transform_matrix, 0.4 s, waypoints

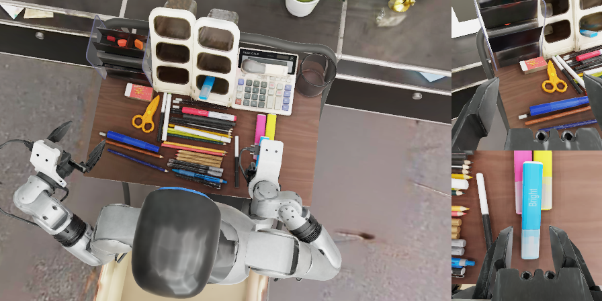R 184 -120 57, 55 5 -83, 3 -100 -4, 37. L 174 282 170, 90 -33 -28, -34 -94 3, 84. Camera 46 -43 1014, 17 2 -99, 16 -99 1
right matrix: 0.835 0.026 0.550 0.184 0.001 -0.999 0.046 -0.120 0.551 -0.038 -0.834 0.057; gripper: 0.037
left matrix: 0.268 -0.339 0.902 0.174 -0.069 -0.940 -0.333 0.282 0.961 0.027 -0.276 0.170; gripper: 0.084

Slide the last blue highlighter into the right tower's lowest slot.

right matrix: 0.850 0.004 0.527 0.175 -0.024 -0.999 0.046 -0.120 0.527 -0.052 -0.849 0.017; gripper: 0.038
